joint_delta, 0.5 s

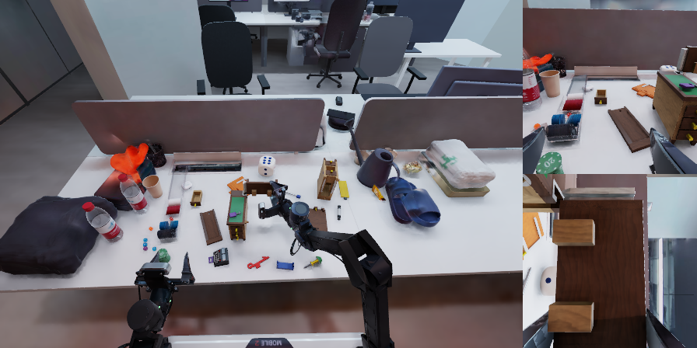R joints 28 118 65 55 1 -92, 520 -29 178, 88 47 1, -1 0 100, 70. L joints -1 2 1 5 -1 1, 250 298 175, 100 -1 1, -1 -100 0, 89. Camera -57 29 865, 69 -2 -72, -2 -100 1

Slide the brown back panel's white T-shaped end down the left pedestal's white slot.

R500514495510500499460
